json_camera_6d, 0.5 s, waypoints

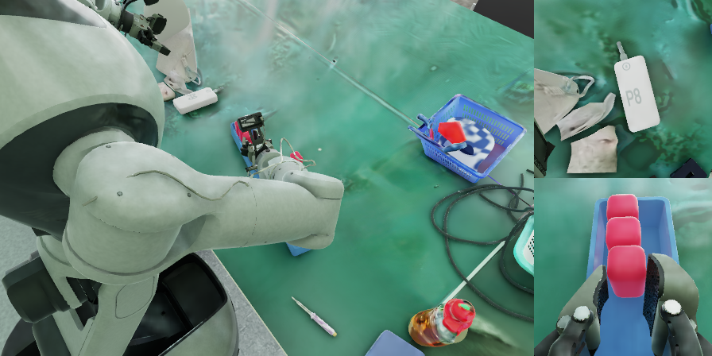R -54 -123 1054, -38 -50 77, 92 -32 24, 27. L -300 -418 1030, 78 17 61, 26 79 -56, 121. Camera 847, 0 -58 -82
{"right": {"position": [-0.054, -0.123, 1.054], "rotation": [-0.126, -0.802, -0.585, 0.916, -0.320, 0.243], "gripper": 0.027}, "left": {"position": [-0.300, -0.418, 1.030], "rotation": [0.573, -0.592, -0.566, 0.265, 0.788, -0.556], "gripper": 0.121}}

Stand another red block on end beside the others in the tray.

{"right": {"position": [-0.056, -0.124, 1.054], "rotation": [-0.123, -0.801, -0.586, 0.915, -0.320, 0.246], "gripper": 0.041}, "left": {"position": [-0.300, -0.418, 1.030], "rotation": [0.573, -0.592, -0.566, 0.265, 0.788, -0.556], "gripper": 0.121}}
